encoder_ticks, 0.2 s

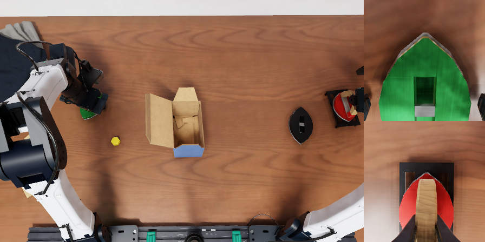R joints -37 116 87 -43 -16 -40, 387 -488 82, 40 4 -91, 9 -100 0, 16. L joints 11 122 83 -45 4 33, 408 325 16, 12 -4 -99, -36 -93 0, 92. Camera 61 32 795, 34 0 -94, 0 -100 0
1627,3371,3038,1563,1865,1589,16,2168,3436,2998,1531,2092,2422,92

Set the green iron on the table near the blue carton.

1627,3371,3038,1563,1865,1589,0,2170,3435,2990,1533,2095,2426,93
